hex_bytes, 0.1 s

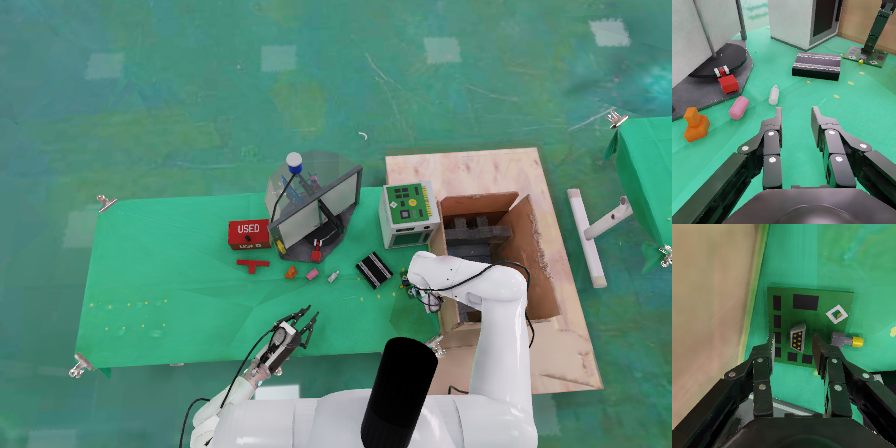R 272 1436 383, 15 97 18, -93 21 -31, 38. L -83 1370 262, 58 34 74, 79 0 -61, 29. Camera 1468, -1 93 38, 100 1 0

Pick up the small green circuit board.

7FD80A81F8008008009FC800800800800800800B55
